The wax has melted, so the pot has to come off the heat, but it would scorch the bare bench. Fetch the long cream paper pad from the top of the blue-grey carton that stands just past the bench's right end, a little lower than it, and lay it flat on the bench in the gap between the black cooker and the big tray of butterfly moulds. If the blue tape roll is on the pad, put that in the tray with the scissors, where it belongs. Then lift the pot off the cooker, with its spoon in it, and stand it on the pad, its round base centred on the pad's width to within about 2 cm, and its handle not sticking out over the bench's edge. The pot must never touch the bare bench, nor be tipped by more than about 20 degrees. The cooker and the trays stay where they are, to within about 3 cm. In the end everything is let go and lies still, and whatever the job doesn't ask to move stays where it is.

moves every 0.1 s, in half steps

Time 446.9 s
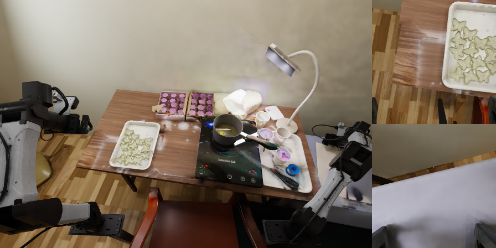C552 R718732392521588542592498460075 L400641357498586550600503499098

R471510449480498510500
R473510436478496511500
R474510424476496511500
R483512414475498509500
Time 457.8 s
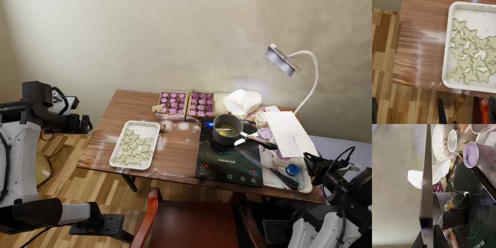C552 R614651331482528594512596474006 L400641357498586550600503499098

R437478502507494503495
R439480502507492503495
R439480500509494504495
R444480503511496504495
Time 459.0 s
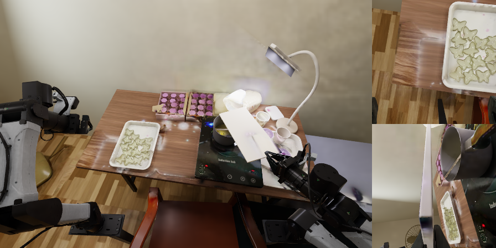C552 R577651333454524585519597483006 L400641357498586550600503499098

R454490515513516502495
R448488515513516504495
R472486514511518504495
R473488509509520504495
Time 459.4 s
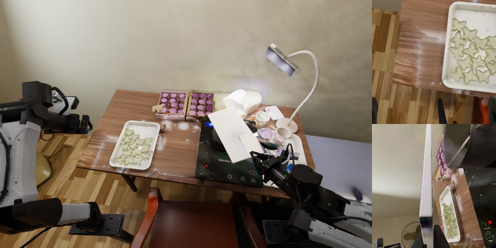C552 R565653334453524585522596485006 L400641357498586550600503499098

R463488507511520506495
R445482503514516509495
R466488503509516506495
R467494500507518505495
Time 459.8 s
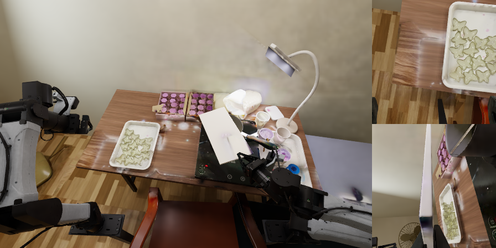C552 R553655334455522586524596487006 L400641357498586550600503499098

R459484500512520508495
R444482497512518510495
R465478497510516508495
R463470499511518512495
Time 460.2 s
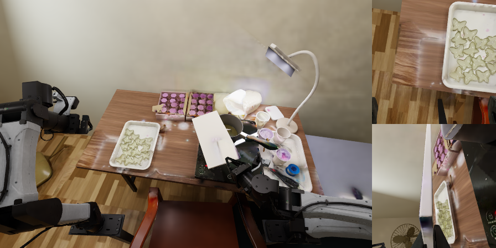C552 R543661333457523587528595489006 L400641357498586550600503499098

R453456499514520518495
R436458495514520518495
R456462495511516514495
R458466496511518514495
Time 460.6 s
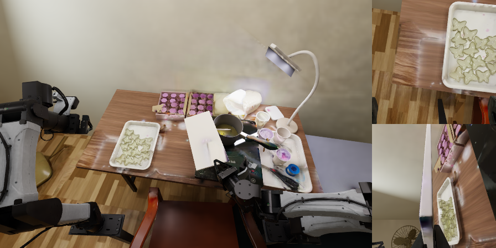C552 R532663332459519589527596492006 L400641357498586550600503499098

R452466495512520518495
R435472493514520518495
R454472493511516514495
R458480494510518510495
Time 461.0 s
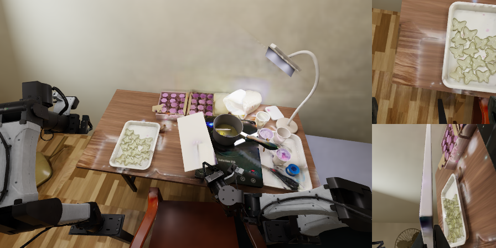C552 R521666331461515591524597494006 L400641357498586550600503499098

R454484493511520512495
R439492490511522514495
R457490488508518511495
R464496491506518511495
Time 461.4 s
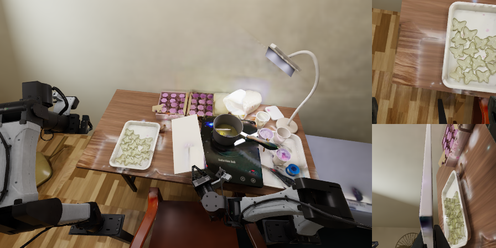C552 R511671330465512593523597496006 L400641357498586550600503499098

R462500493507522515495
R449512492507522517495
R465508489507518513495
R469512490505518513495
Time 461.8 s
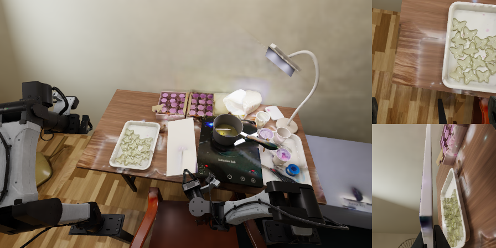C552 R503679329470509595520598497006 L400641357498586550600503499098

R468514492505520515495
R460526492504522518495
R473520489503518514495
R478522490504518518495
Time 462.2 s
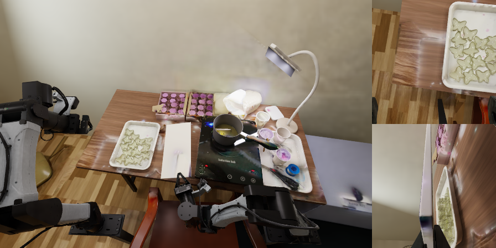C552 R496688329475508597518598497006 L400641357498586550600503499098

R476524493504518522495
R472536493504520520495
R482532489503516514495
R487522488501514514495
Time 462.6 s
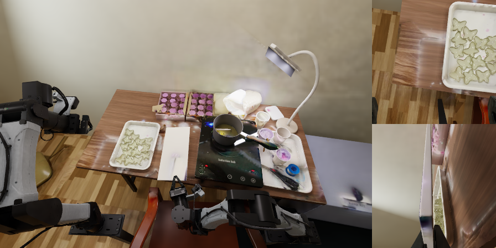C552 R492698330480506598514599497006 L400641357498586550600503499098

R490510490502514518495
R488506492502514520495
R492510489501512516495
R496506489501510514495
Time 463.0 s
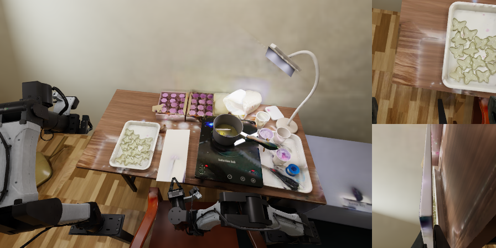C552 R490704330483505598511599496006 L400641357498586550600503499098

R496498489503510514495
R496492489503510514495
R496494489502510510495
R496494489502510508495
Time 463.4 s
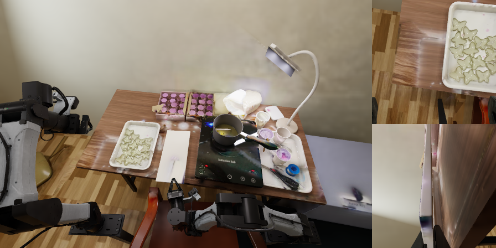C552 R489706330484505599508600497006 L400641357498586550600503499098

R496494489502508510495
R498492488502508510495
R500488488502508508495
R500482488502508508495
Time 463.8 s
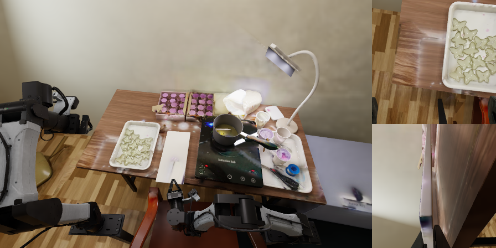C552 R489708330485504599507600497006 L400641357498586550600503499098

R498476488502506510495
R500478488502506508495
R500478488502506508495
R500480488502506508495
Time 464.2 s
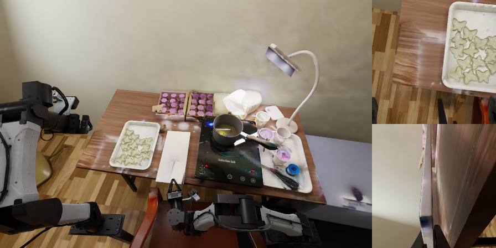C552 R488708330485504599507600497006 L400641357498586550600503499098

R500480488502506508495
R500480488502506508495
R500480488502506508495
R500480488502506508495
R500482488501504506495
R500486492
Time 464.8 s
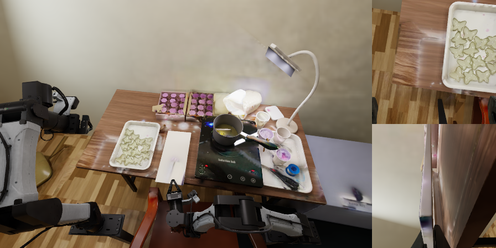C552 R488707329487503599505600497006 L400641357498586550600503499098

R500488498
R500490500
R498490500
R498488500
R498490500
R498490500
R498488500
R498490500
R498490500
R498490500
R478502502 L523516491497514505500
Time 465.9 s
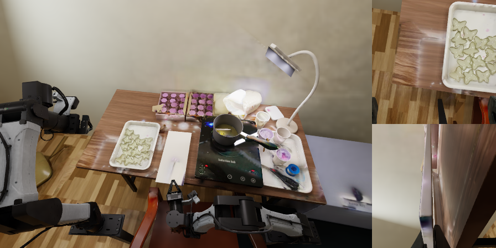C552 R488707329487503599504600497006 L400641357498586550600503499098

R456516507503500504495 L544534483494530509500
R456534507 L560546476493542514495
R471552506502496491495 L560546474493548516495
R487550505502496489495 L558546472493548518495
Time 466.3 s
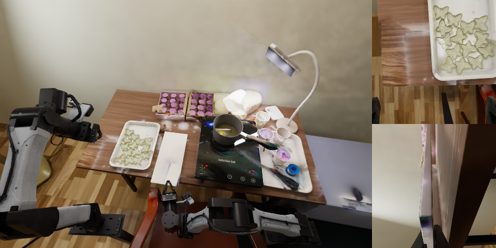C552 R483710329488502599500600498006 L409647354504588546598506482093

R491538504501496494495 L556546474493548518500
R493520504501496494530 L556546474494550520500
R493508504501496496530 L554546475494550520500
R489506476501492496520 L552546475494550520495
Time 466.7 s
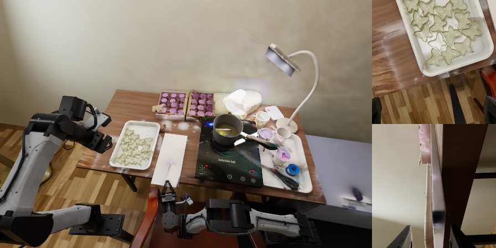C552 R481713329488501599499600499034 L420656349509591540588512454090

R489514447500486492500 L550544476493548518495
R501510424500478490500 L548542476493546518495
R520502416498474488500 L546540476493546518500
R525494442498478488500 L531532483496536513500
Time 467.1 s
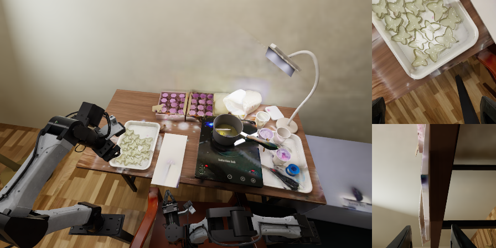C552 R483715318479502598505600499035 L429662345511594534573515434084

R527464454498476498505 L530532486496532513500
R536454456496474501505 L532534485495534513500
R540460453496472499500 L534534485495534513500
R540460447496468499500 L534538485493534514495
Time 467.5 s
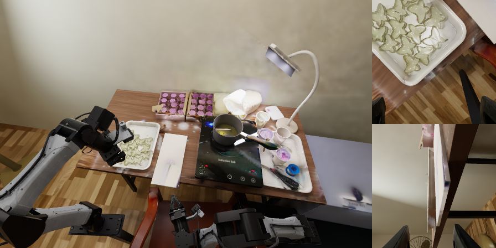C552 R489710312472503596507600499039 L433665343512595530562517423084

R544460446494466499500 L536540485493534514495
R543466451493468497500 L534540485493532514500
R543466449494468499507 L534540485493534514500
R546468446493466497507 L537540482493536514500
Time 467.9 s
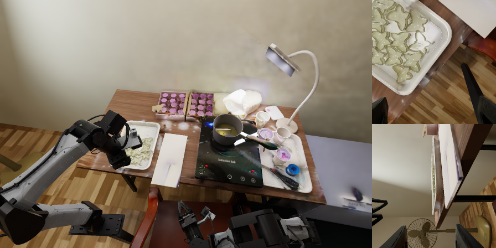C552 R498703303457506590508600498044 L440671340511596525545517413079

R547474448493468495500 L533538483493534514500
R546468446493468497500 L535542483493534514495
R550470445493468495500 L537544482495536513495
R549476449495470493500 L535542483495534513500
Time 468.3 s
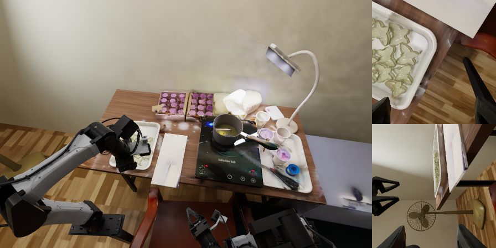C552 R506696294445508583509600497045 L447676338510598520529516406075

R533490469495478497500 L543548479493538516500
R516504487495486497500 L553554477491542516500
R509514496497490495500 L539548480493534514500
R507512496497490495500 L539550480493530514500
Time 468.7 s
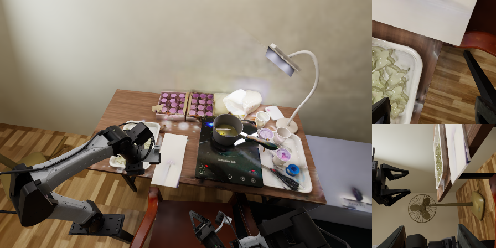C552 R508694292441508581509600496045 L455683335508599515510514401075

R509512496499492494500 L545552481494530511500
R510512498499492494500 L549556478495530513500
R510510498499492494500 L549560478494526511495
R510512498499492494500 L547560480494522511495
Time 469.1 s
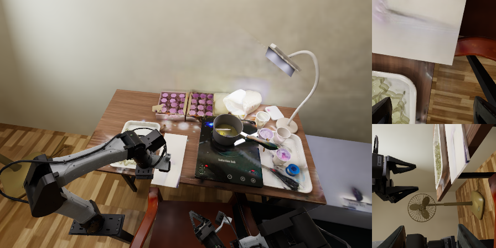C552 R508694292441509580509600496045 L464690333506599512495512401071

R508510498499492494500 L544558483494520509500
R508510498499494494500 L526542487496514509500
R508510498499494494500 L522532489497510505500
R510510498499494494500 L523530491499508504500
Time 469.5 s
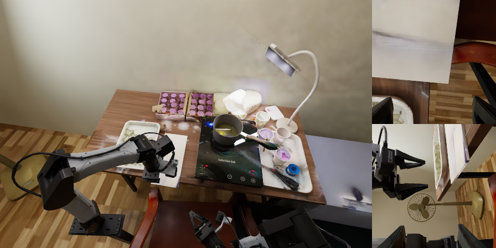C552 R508694292441509580509599496045 L469696331504600509489510401070

R508508498499494496500 L525532491499508504500
R508508498499494496500 L521528492499508504500
R508508498499494496500 L517522494499506504500
R510508498499494496500 L515518495
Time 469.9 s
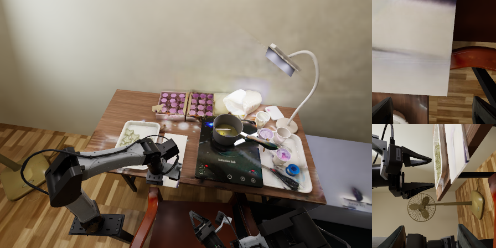C552 R508694292441509580509600496045 L472700330502600508486508401070

R510510498499494494500 L518516496
R510510498499494494500 L520514498
R510510498499494494500 L520514500502504500500
R510510498499494496500 L516510501
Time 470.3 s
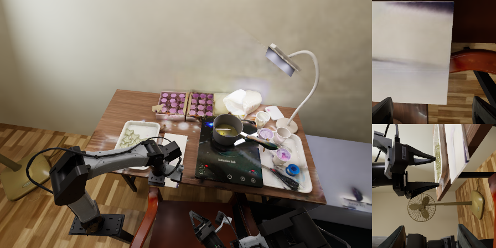C552 R508694292441509580509600496045 L474703330502600508484508402070

R508508498499494496500 L512506500
R508510498499494494500 L508504500
R510510498499494494500 L508504500
R510510498499494494500 L508504500
R510510498499494494500 L508504500
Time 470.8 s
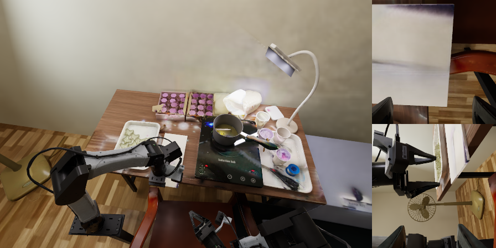C552 R508694292441509580509600496045 L474703330502600508484508402070

R508510498499494494500 L508502500
R508508498499494496500 L506500501
R508508498499494496500 L505498503
R508508498499494496500 L505496503
R508508498499494494500 L505496503
R510510498499494494500 L505496503
